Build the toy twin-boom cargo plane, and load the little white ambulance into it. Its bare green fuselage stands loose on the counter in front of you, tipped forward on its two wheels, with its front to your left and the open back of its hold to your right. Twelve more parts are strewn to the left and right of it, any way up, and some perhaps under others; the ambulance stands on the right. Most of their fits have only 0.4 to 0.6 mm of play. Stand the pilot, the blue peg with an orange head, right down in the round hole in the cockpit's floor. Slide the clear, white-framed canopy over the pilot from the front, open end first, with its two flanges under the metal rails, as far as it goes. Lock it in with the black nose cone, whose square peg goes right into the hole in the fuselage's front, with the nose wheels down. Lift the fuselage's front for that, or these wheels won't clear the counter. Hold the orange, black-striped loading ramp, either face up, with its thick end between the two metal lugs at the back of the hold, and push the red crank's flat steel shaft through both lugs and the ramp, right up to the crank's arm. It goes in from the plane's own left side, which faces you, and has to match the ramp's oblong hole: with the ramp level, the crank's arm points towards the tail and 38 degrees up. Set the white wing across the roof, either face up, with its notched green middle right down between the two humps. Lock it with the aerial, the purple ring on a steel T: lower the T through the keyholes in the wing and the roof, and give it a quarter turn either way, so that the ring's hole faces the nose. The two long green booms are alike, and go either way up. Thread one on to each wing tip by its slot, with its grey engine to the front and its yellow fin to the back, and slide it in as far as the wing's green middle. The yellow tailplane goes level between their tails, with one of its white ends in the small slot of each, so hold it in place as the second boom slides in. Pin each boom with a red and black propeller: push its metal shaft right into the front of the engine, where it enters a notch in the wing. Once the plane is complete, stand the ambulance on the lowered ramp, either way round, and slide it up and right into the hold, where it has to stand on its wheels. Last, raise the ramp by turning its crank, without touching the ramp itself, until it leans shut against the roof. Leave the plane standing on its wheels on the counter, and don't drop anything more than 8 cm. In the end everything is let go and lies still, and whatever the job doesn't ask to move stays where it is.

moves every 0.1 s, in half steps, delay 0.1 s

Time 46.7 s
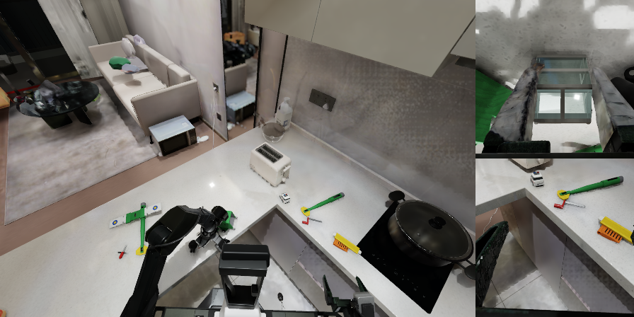C546 R583690298504518598600501496101 L461739350484598513439500421044

L498502500500500500522
L498502500500500500522
L500500500500500500517
L504496502
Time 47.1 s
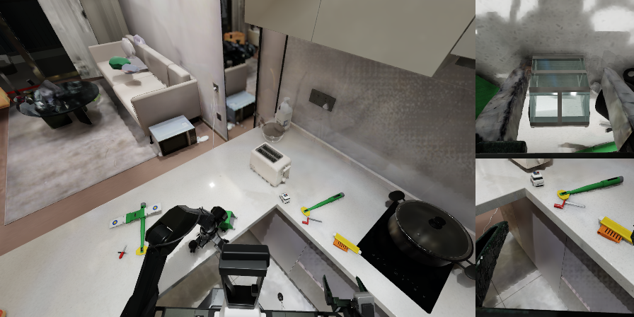C546 R583690298504518598600501496101 L460740350483598512439499421063

L504496502
L504496500
L502496500
L504488500
L508478498
L512460497
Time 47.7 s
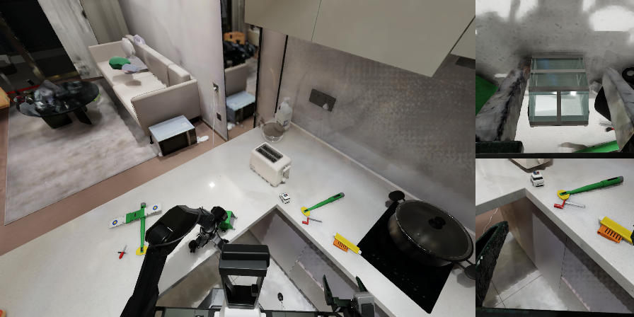C546 R583690298504518598600501496101 L460739350483598511439499421065

L512448497504500502500
L514452497513500513500
L516464493522500525500
L523484487530504538500
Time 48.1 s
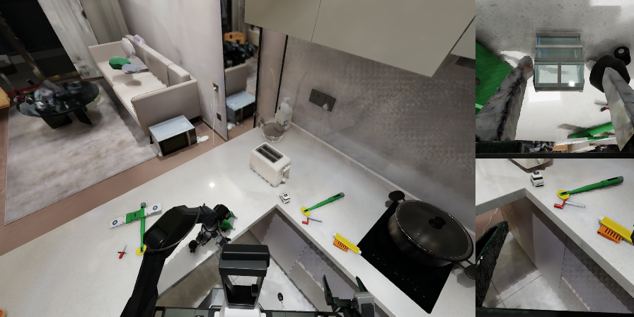C546 R583690298504518598600501496101 L462731350476596517440500420065

L525500484535504548500
L529512480533506550500
L527514480531506550500
L521512485522504537500
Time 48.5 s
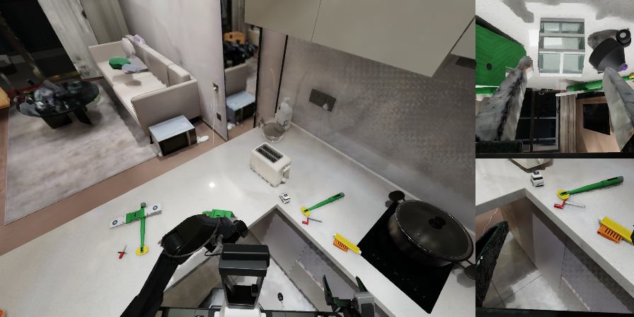C546 R583690298504518598600501496101 L465729348448576540440501420065

L517512489513504523500
L508506496507502510500
L504502500
hold
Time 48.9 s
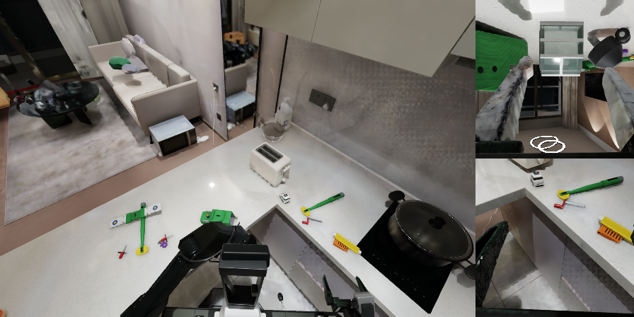C546 R583690298504518598600501496101 L467730347439564547439500421065

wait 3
L494506504498500500500
L488512509496500498500
L479522515496498496500
L467526522496496494500
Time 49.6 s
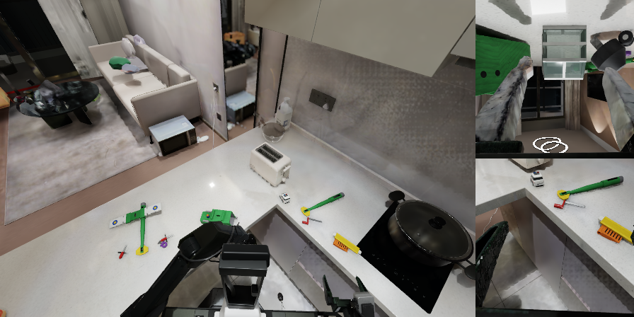C546 R583690298504518598600501496101 L467732347440565547438499422065

L469524522
L471520518
L481514511
L484508507
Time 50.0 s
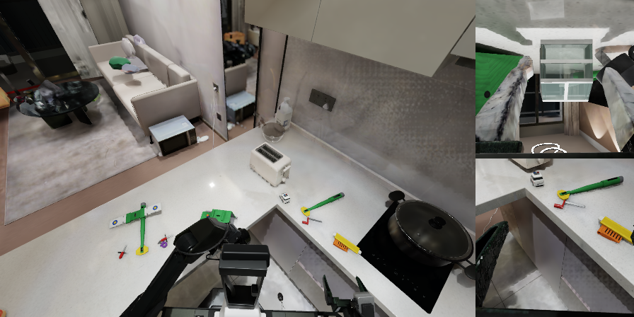C546 R583690298504518598600501496101 L462737351441567545438499421065

L492502504
L496498502
hold
L498498502
